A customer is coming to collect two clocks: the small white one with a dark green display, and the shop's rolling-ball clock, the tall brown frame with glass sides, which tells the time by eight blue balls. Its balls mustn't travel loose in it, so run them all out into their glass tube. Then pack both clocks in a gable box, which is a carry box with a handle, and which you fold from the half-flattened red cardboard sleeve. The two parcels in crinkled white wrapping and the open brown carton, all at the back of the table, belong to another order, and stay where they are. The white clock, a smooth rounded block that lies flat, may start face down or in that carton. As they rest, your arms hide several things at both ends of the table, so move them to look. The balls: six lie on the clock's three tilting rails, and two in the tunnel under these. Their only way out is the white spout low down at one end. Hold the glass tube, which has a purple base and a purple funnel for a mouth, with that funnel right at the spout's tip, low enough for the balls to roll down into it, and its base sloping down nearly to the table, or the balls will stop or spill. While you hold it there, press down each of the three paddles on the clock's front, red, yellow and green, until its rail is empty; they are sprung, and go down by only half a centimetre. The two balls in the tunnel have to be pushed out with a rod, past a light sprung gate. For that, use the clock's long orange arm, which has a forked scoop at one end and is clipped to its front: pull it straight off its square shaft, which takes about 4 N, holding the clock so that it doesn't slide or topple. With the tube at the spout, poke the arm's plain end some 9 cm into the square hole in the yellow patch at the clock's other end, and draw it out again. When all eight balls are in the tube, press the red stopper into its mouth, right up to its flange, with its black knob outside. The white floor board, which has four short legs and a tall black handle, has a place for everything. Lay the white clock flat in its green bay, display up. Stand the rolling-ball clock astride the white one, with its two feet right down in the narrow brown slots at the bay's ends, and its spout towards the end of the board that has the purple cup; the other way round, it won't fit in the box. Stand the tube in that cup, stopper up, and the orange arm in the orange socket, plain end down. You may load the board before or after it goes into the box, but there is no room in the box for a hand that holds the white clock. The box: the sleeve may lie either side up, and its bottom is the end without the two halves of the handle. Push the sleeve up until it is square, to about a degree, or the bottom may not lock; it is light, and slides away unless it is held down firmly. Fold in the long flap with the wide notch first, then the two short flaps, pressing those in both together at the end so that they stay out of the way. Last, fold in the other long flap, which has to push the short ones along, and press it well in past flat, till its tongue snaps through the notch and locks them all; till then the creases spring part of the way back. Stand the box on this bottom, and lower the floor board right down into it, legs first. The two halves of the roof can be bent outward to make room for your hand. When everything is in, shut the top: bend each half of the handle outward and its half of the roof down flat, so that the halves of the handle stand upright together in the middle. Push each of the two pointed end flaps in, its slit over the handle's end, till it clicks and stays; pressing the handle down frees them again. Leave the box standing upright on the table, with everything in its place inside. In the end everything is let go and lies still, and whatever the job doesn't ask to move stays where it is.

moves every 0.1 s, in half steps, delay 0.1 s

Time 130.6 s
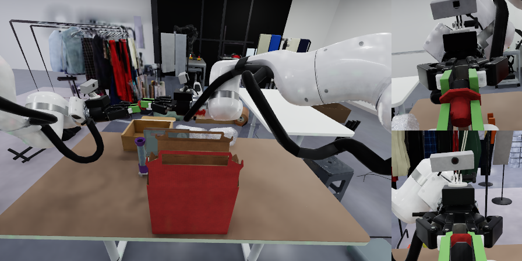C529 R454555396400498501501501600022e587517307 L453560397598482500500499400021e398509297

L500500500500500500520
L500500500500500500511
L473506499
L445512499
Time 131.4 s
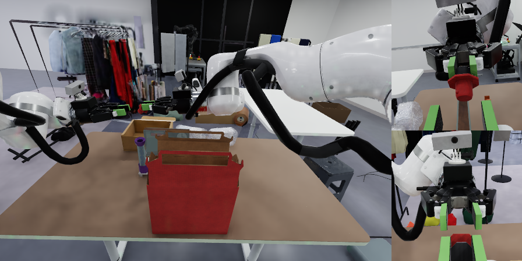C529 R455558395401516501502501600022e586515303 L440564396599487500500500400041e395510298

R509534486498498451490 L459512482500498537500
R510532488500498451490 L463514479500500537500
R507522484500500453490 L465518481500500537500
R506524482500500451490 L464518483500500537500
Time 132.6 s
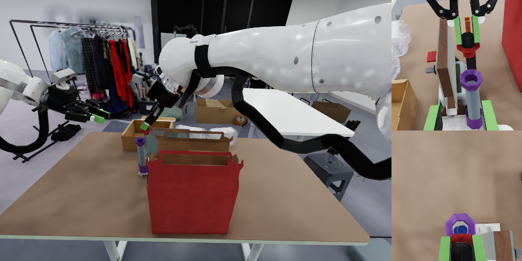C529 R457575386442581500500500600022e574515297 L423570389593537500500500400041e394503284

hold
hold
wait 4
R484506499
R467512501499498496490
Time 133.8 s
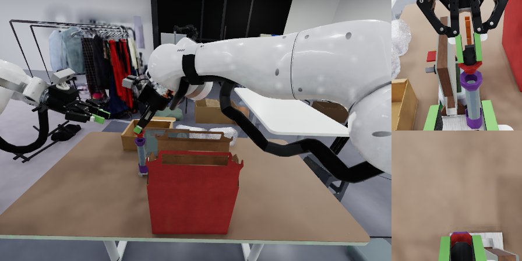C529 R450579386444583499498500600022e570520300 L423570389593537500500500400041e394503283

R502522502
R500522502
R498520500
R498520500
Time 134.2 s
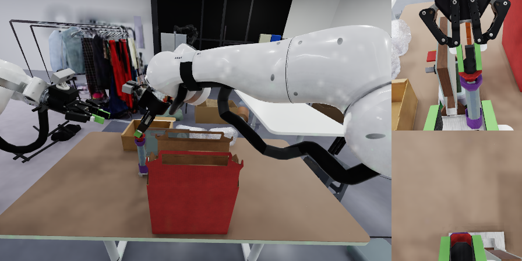C529 R450583386445583500498500600022e569520300 L423570389593537500500500400041e394503283

R500520498
R502524498
R500512500
R502504500
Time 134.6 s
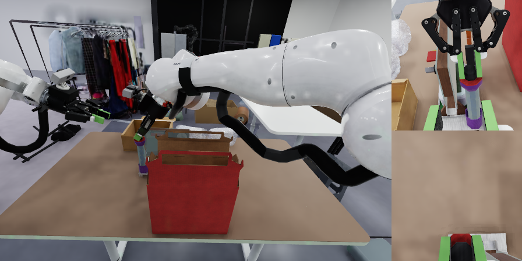C529 R449586386445583500499499600022e569521301 L423570389593537500500500400041e394503283

R502502500498500500514
R502500500498500500508
R502500500500500500508
hold
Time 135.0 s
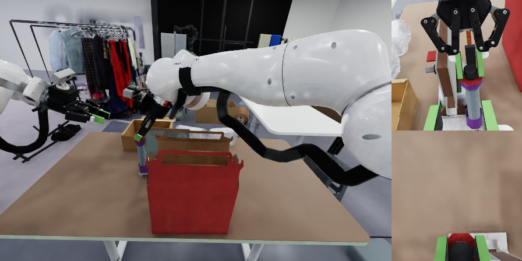C529 R450586386445583499499500600029e569521301 L423570389593537500500500400041e394503283

R508482498
R518464498
R524452499
R524456497
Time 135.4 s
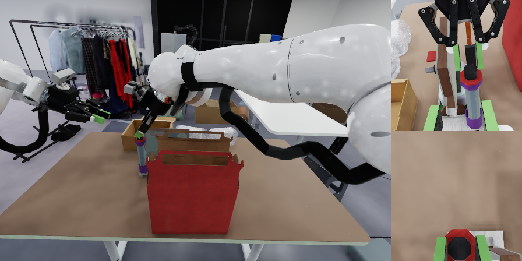C529 R452582386445583500499499600029e570519300 L423570389593537500500500400041e394503283

R512478498
R504494497
hold
hold
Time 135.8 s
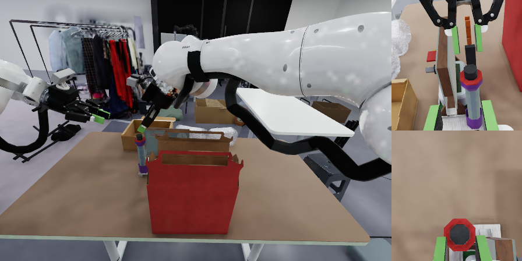C529 R454577386445583500499499600029e572517298 L423570389593537500500500400041e394503283

hold
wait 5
R528466496
R556432492
R580410481
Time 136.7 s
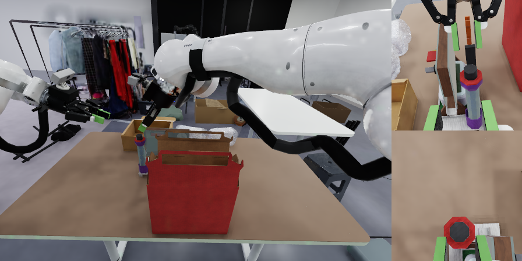C529 R457574386444583500499499600029e574515297 L423570389593537500500500400041e394503283

R577420476
R573444470498500502500
R578450465
R591458454499500504500 L523470481499500515500
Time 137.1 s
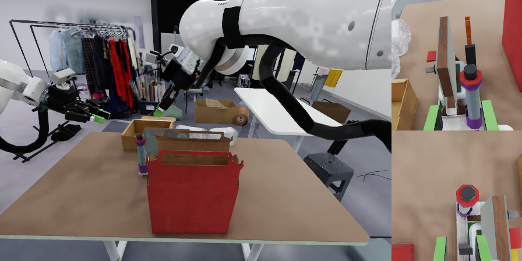C529 R473558381444583500499499600029e584506286 L423570389593537500500500400041e394503281

R591462448499500506500 L543440460499500527500
R591468446499500506500 L561416448501498535500
R589468447499500504500 L555428450501498533500
R582470442499500504500 L556450455500500529500
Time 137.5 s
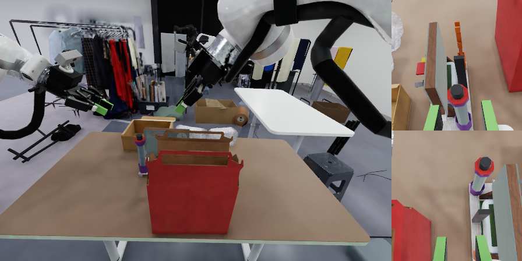C529 R491549371441580500499500600029e594498270 L432557381585553501501500400041e395499266

R579476438 L562450456499500527500
R573488427501500504500 L567456451499498525500
R565490419 L569464449498498521500
R557502410498500502507 L580474451499498516500
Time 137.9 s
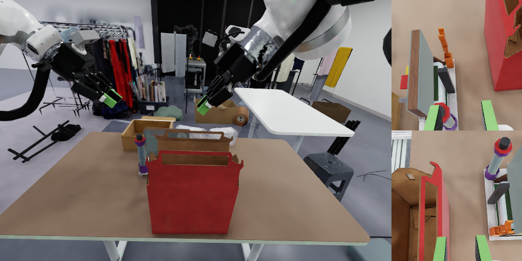C529 R507545358439579500499499600029e603496251 L445547372573568500501500400041e396498252

R552508407498500500507 L582480452501500514500
R547512404500500502509 L585484449501500512500
R546512400 L585486449498498511500
R542512407500500500507 L582490454500498510500
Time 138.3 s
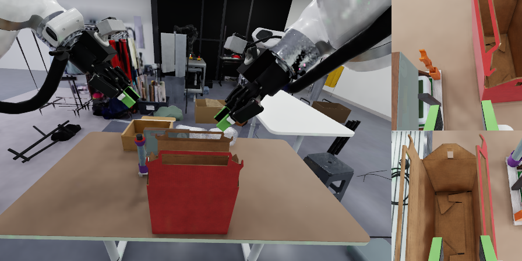C529 R517546339438579500500499600039e611499232 L463542361567575500501500400041e397499243

R538510418 L582494454500500510500
R524506448 L566524472499500506500
R516504468 L551550489
R504500491 L528550504
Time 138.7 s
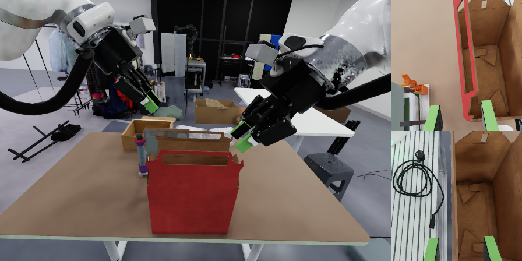C529 R524548324438579501500499600044e618506217 L478543353562578500501500400041e398500239

R502500498 L521524502
L508500500
hold
hold
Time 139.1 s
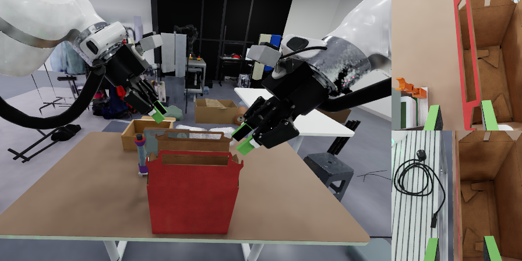C529 R524549324438579500500499600044e618506216 L481548353562578501501500400041e398500240

hold
hold
hold
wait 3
L508510490500498502518
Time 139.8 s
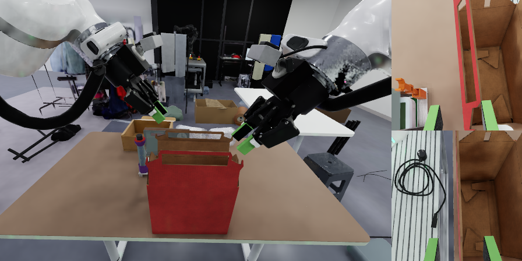C529 R524548324438579500500500600044e619506217 L481548353562578500501500400041e398500240

L514520481500498502518
L534546485502498502515
L546562494502498500506
R482524500500500500489 L549564502500500500486
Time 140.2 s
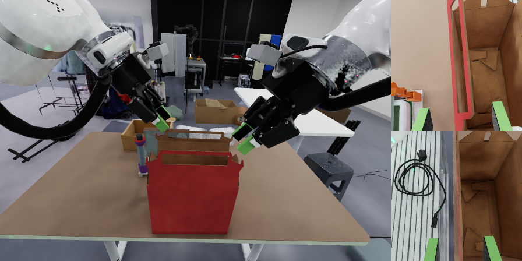C529 R524548324438579500500500600044e619506217 L486554350561579501502500400059e399500239

R463546500500500500489 L542550503500500498486
R453560502500500502482 L518520508502500498472
R458552505502500502491 L504506509502500500482
R470538502500500502485 L498498511500500500474
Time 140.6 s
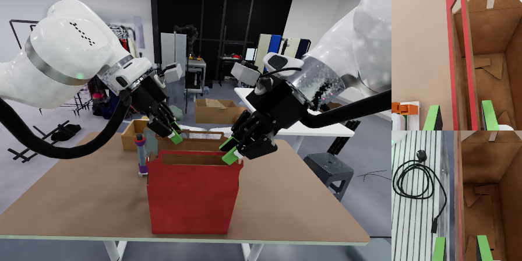C529 R518557323438579499499500600027e618504220 L492563352562578501502500400036e400499243

R471534500500500500492 L499498513500500500483
R484520501500500502478 L498502509500500502471
R495506503502500502484 L498500502500500502479
R500498502502500502486 L500500500500500502489
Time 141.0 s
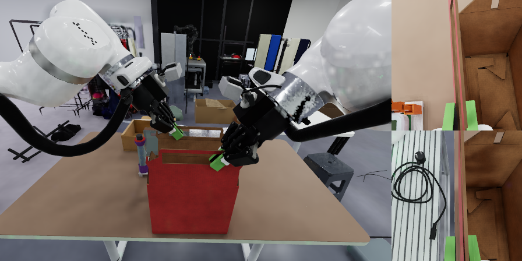C529 R513563324438579499499500600008e616503223 L492563354562578501502500400008e401499244

hold
hold
hold
hold
R501502484 L499504515
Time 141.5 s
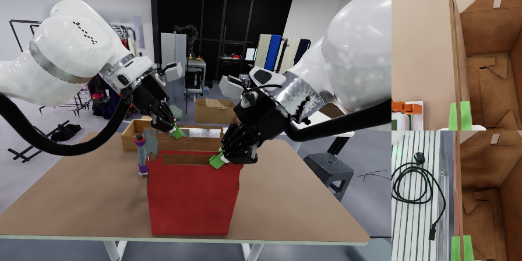C529 R513562324438579499499500600003e617503222 L492562354562579501502500400003e401499245

R502506469 L498506531
R501512457 L498512541
R502516459 L498516539
R501522467 L499520533
